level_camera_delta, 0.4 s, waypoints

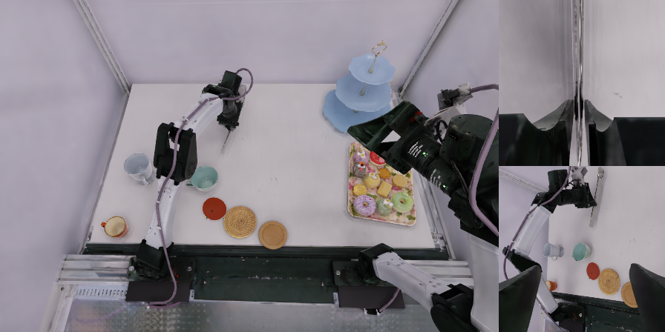R 228 499 354, -34 35 87, 73 68 1, 86. L -88 892 699, 11 89 44, 96 2 -28, 9. Camera 941, -2 86 50, 100 2 0

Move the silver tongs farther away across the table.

R500500500 L504513499499503498491
